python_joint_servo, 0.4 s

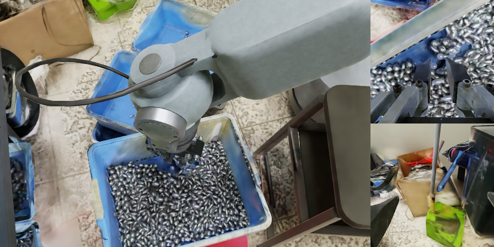R joints -101 62 72 135 42 -34 -25, 412 -322 523, 92 27 -28, 28 -96 -2, 101. L joints 84 33 -19 -81 -33 -24 64, 385 560 452, -1 -8 -100, -99 17 -1, 18. Camera 365 824 1121, 1 -46 -89, -100 -6 2
right.servo_j([-1.765, 1.091, 1.257, 2.362, 0.727, -0.591, -0.431])
right.gripper.move(0.101)
left.servo_j([1.467, 0.584, -0.339, -1.414, -0.578, -0.418, 1.117])
left.gripper.move(0.018)

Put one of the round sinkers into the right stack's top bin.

left.servo_j([1.474, 0.579, -0.339, -1.424, -0.571, -0.410, 1.104])
left.gripper.move(0.000)
